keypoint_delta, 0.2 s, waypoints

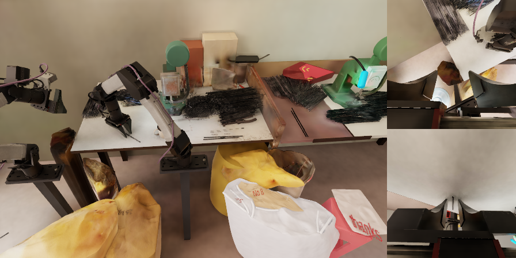R -332 806 833, 9 99 -6, 59 -1 81, 29. L -610 639 824, 29 65 70, 92 0 -39, 87. Camera 818, 0 68 73, 100 0 0

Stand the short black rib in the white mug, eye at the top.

R500507500501500505496500498 L501493494498499501507499500
